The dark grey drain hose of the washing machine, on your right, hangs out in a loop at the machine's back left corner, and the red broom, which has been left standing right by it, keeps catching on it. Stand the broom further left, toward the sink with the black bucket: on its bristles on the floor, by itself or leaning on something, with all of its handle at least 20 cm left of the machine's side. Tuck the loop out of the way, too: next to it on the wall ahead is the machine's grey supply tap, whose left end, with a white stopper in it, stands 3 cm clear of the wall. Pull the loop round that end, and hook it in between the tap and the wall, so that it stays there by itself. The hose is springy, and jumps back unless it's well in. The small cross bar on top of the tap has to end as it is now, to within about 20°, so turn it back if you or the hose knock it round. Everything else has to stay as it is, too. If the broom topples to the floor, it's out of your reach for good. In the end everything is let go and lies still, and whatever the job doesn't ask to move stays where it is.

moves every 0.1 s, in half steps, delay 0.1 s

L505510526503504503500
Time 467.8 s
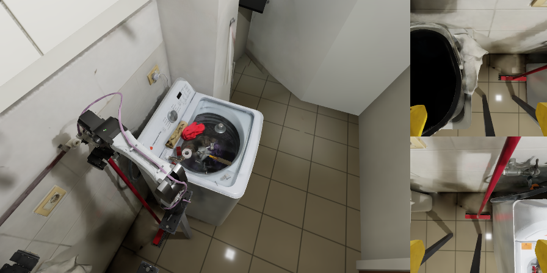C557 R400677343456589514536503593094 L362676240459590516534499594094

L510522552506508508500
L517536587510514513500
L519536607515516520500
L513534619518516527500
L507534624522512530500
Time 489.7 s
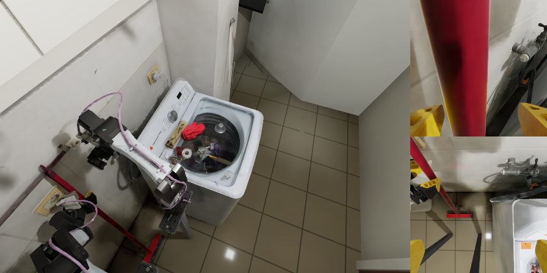C557 R400677343457589514536503593095 L352739320473533590594489533064

L511438441513502518500
L511416427516502521500
L518410433515502524500
L534416448513502525500
L560438491506502524500
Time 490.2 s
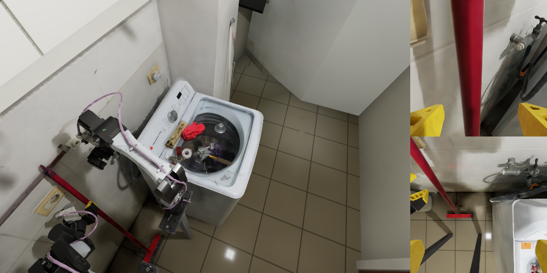C557 R400677343457589514536503593095 L357737307471535589593488535064

L576458523501498522500
L584480557496492521500
L580494572498486521500
L556510576504478520496
L533522579511472519500
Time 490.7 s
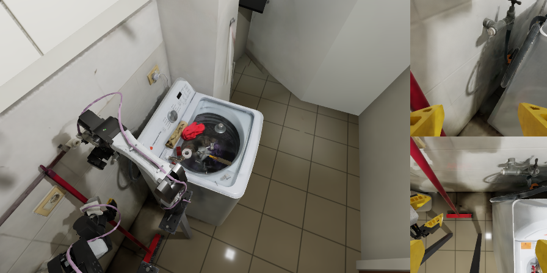C557 R400677343457589514536503593095 L377739313474543587595493532064

L517536582517470519493
L509526594526472519495
L504510608536474521493
L507504610539474520495
L511502604540476515494
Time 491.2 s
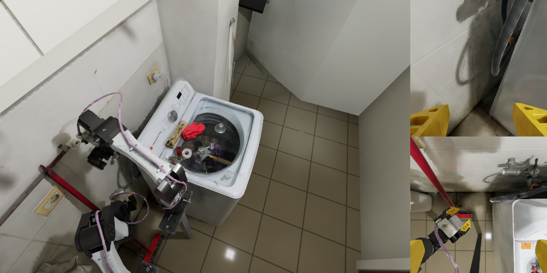C557 R400677343457589514536503593095 L392763328466550580592501538053

L514502596536478512500
L504490573533480510500
L496478554530482509500
L485462535528486505500
L481456526527490506500
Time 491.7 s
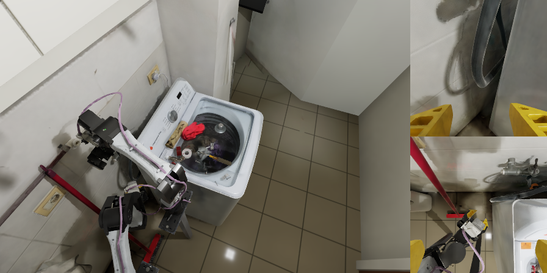C557 R400677343457589514536503593095 L398773342458544580589504545049

L485452520526492504500
L487452519524494505500
L488454518524496505500
L489454520523496503500
L491458519521498504500
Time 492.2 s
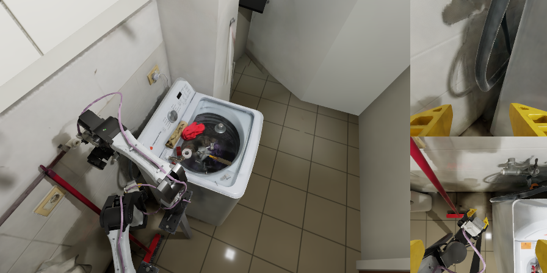C557 R400677343457589514536503593095 L397772342455541579588503548049

L491466515519498503500
L494474511514498502500
L496484506509500500500
L499492503
hold
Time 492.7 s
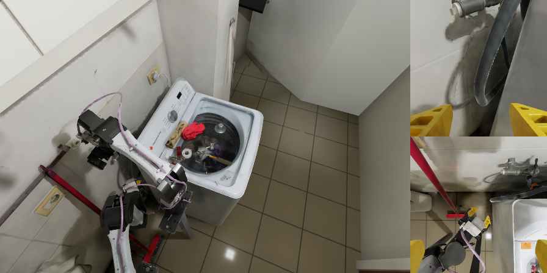C557 R400677343457589514536503593095 L396768345454534582587500549049

hold
hold
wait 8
L492520508
L487536519502500499500
L478560534504502500500
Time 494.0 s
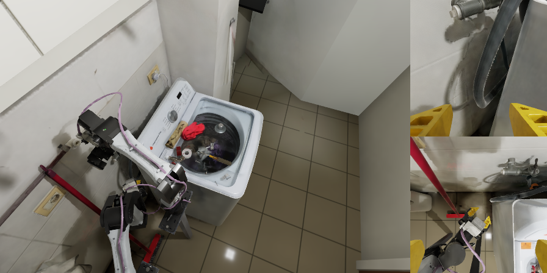C557 R400677343457589514536503593095 L396768346455533583588500548049

L470572540508502499500
L464568547513502499500
L462560552515502500500
L463542556516502502495
L466532557517502503495
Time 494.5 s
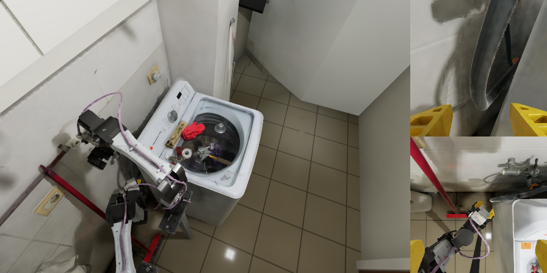C557 R400677343457589514536503593095 L391785354456531584588497547048

L470520551515502504495
L474516544513500505500
L478512529507500506500
L483510521
L487508510499500503486
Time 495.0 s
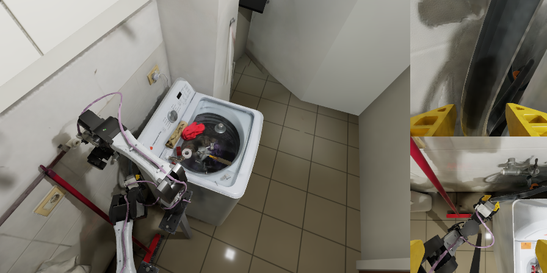C557 R400677343457589514536503593095 L387789363456522587588494546042

L489506505499500503486
L491506500499500503492
L492508497
L492506497
L491504500
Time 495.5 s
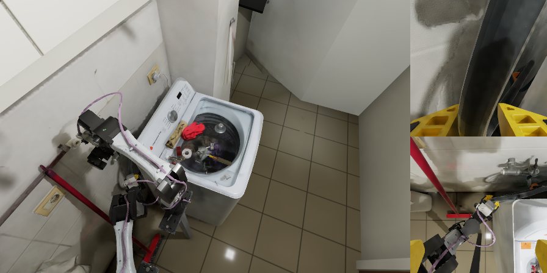C557 R400677343457589514536503593095 L386790364456522587589494546029

L491500500499498503471
L494500501499500503471
L498500501499500503482
L500500500500500500482
L500500500500500500482
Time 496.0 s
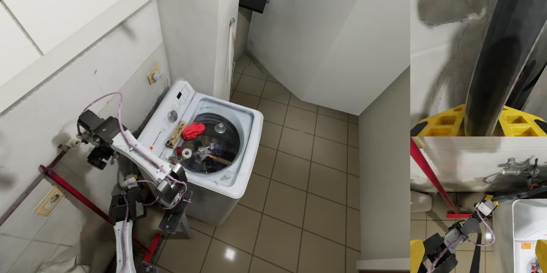C557 R400677343457589514536503593095 L385790364456522587589495546019

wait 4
L484480498501498497490
L470460496505496496490
L447432493508494492490
L428400495513492490490
L406374496518486487490
L390362494522480486490
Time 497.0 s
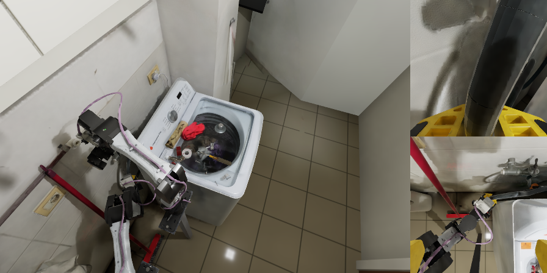C557 R400677343457589514536503593095 L382786363460525588590493543019

L372364489526472484490
L355364483529464483490
L333364480534456483490
L314356475537448486490
L296346475543440488490
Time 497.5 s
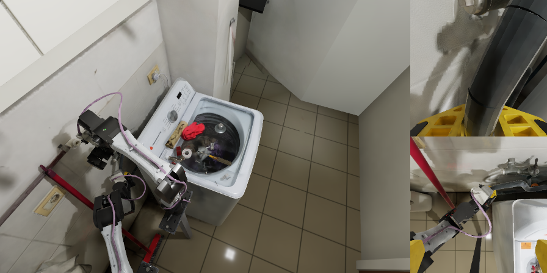C557 R400677343457589514536503593095 L375779365466531589591485540019

L280336468545432489490
L278336469546430490490
L278336467548426494490
L283340469547426497490
L287346470548424499490
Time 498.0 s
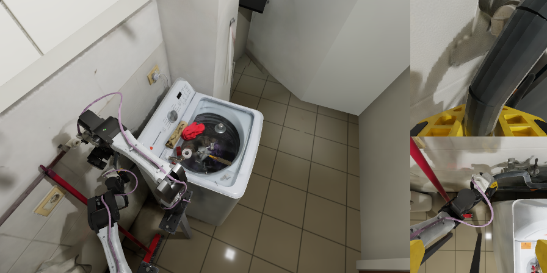C557 R400677343457589514536503593095 L368777369467535588589479541019

L292358470547424501490
L295368471547422503490
L301384470544422507490
L310392471543422509490
L318396465541422508490
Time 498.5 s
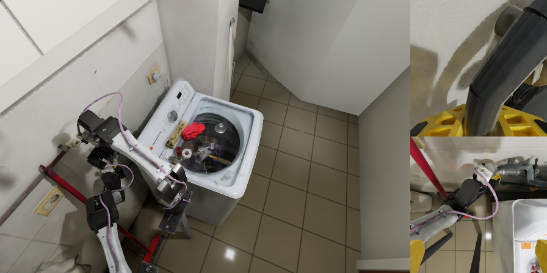C557 R400677343457589514536503593095 L362775375465534587586477544019

L327400461537426505490
L336398455537428505490
L340394451537430505490
L342392450537430505490
L343394447537430505490
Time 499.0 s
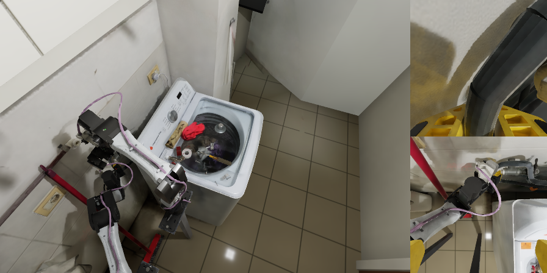C557 R400677343457589514536503593095 L359776377461533586585478547019

L343394447537430505490
L343392447537430505490
L343392447537430505490
L343392447537430505490
L352406452534434507490
L362420456532438508490
L374442462526444508490
L387460467520450511490
L402480471515456513490
L421500476508462512490
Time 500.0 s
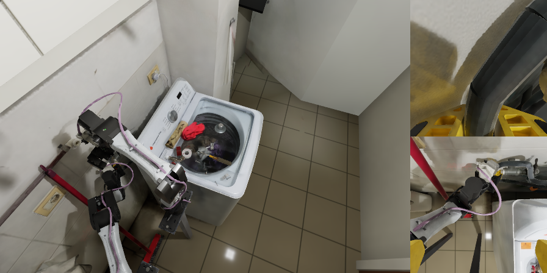C557 R400677343457589514536503593095 L358777378461531587586480546019

L440512478503470512490
L460520483500476511490
L475520487499482512490
L490524491498486510490
L495524493496488506490
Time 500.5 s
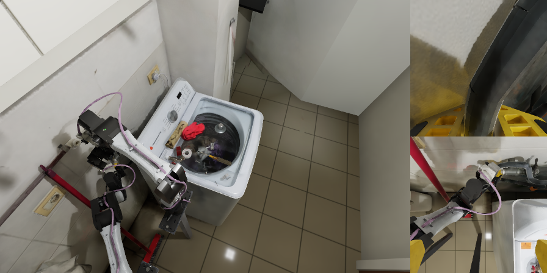C557 R400677343457589514536503593095 L357780379459527587588488546019

L501526493495490504490
L501526493494490501490
L499526494495490498490
L496526491494490496490
L496526491494490496490
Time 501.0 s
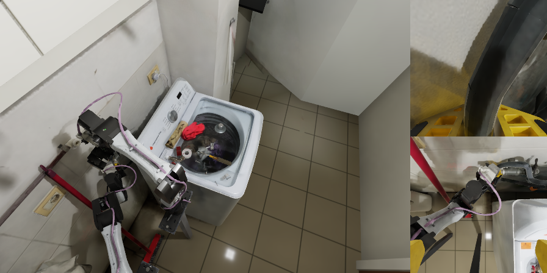C557 R400677343457589514536503593095 L357780379457524587588492546019

L496526491493490494490
L498526490493490494490
L495526489493490494490
L495526489493490494490
L495524489493490494490
L506524489493490494521
L517524488493492494521
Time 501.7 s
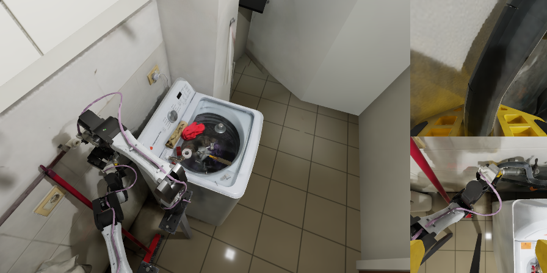C557 R400677343457589514536503593095 L357780379456523587588492547020

L524524485493494494518
L525520482494498496500
L532504479
L534482478505504502500
L544462472511506504500
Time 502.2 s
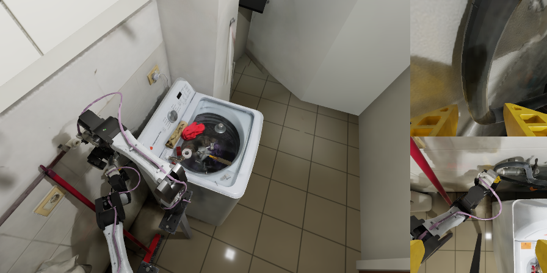C557 R400677343457589514536503593095 L360789373451533581584493554039

L548432474518508505500
L550390480525506511500
L550352489530504517500
L553324492531500521500
L558314487532496523500
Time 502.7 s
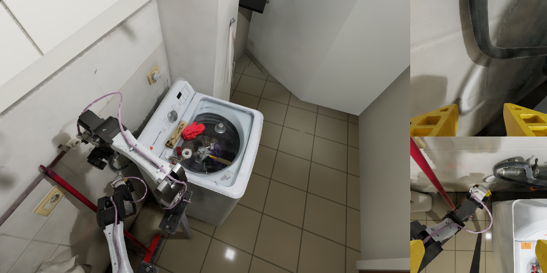C557 R400677343457589514536503593095 L370794357451541576583496556039

L554322485530494524500
L549332483528492523500
L535358491524494520500
L523378498523496518500
L511402510522500514500
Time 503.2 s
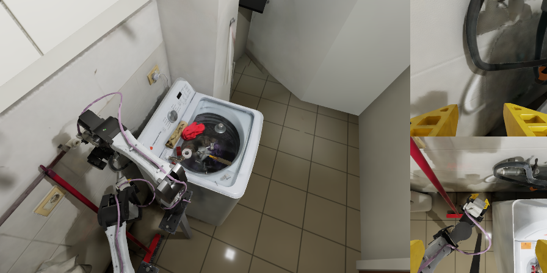C557 R400677343457589514536503593095 L381776350443534575580501560039

L506420515520502511500
L506428519517504510500
L508428523517506508500
L511430524518508507500
L511430526518510507500
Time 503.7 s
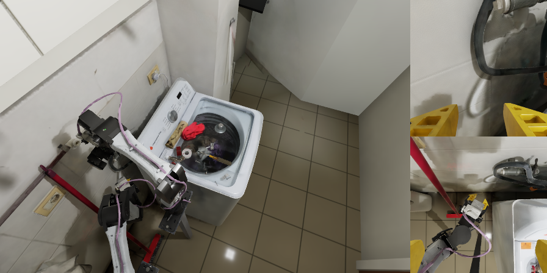C557 R400677343457589514536503593095 L380773348439531573577503564039

L511436524518510505500
L509454520512508503500
L507480510505506502500
L506500504
L504510498
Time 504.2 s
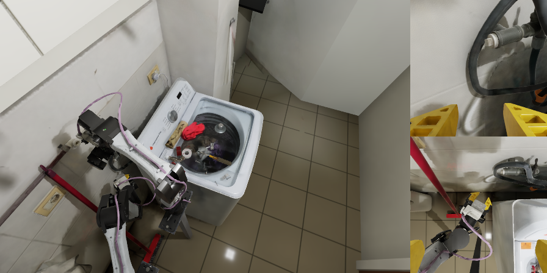C557 R400677343457589514536503593095 L381764352440522577579500562039

L503510497
L501510497
L501508497
L499508498
L499508498
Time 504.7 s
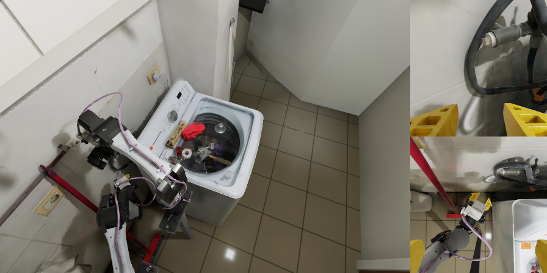C557 R400677343457589514536503593095 L381764352441523577579500561039

L499508498
L499506498
L499506498
L499506498
L499506498
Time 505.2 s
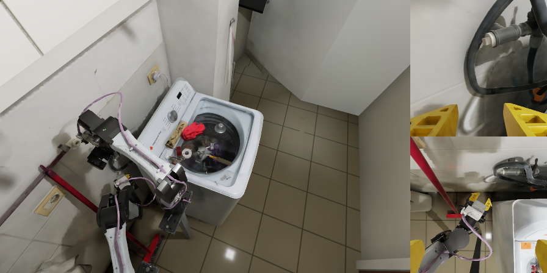C557 R400677343457589514536503593095 L381764352441523577579500561039

L499506498
L499506498
L499506498
L499506498
L499504498
